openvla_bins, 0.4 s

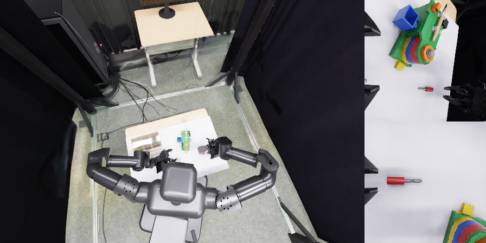R 214 245 1207, -15 41 90, -29 -89 36, 18. L -66 267 1170, 71 -14 69, 48 82 -32, 70. Camera 1294, 2 -38 -92

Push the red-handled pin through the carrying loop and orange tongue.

128 128 128 128 128 128 45 127 147 128 130 125 117 171
